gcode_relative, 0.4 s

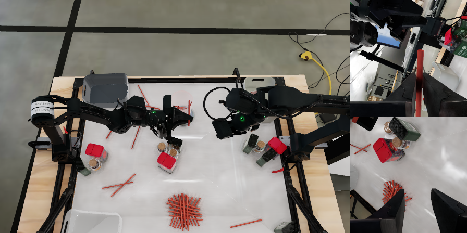R 6 -141 237, -11 51 -86, 37 -78 -51, 25. L 72 -32 223, -3 -100 -1, -32 2 -95, 5. Camera -305 13 1049, 42 0 -91, 0 -100 -1

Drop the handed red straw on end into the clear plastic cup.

T1 G91 G1 X-44.8 Y-25.1 Z-17.7 A-3.7 B-3.8 C11.6 S26.2
T2 G91 G1 X17.8 Y7.6 Z-1.0 A-1.3 B9.6 C-0.5 S0.0
